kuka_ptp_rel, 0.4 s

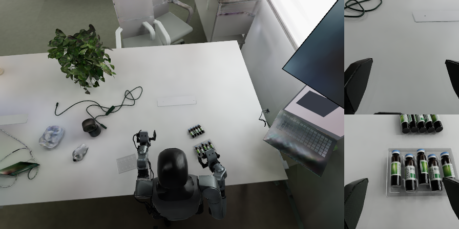R joints 17 -12 -18 -56 -2 57 46, 193 -187 80, 73 28 -62, 35 -94 0, 81. L joints -17 10 7 -21 -8 41 -5, 360 157 82, 94 -11 -33, -10 -99 3, 82. Camera -83 12 1144, 46 -1 -89, -5 -100 -1

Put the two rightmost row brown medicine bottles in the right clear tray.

END
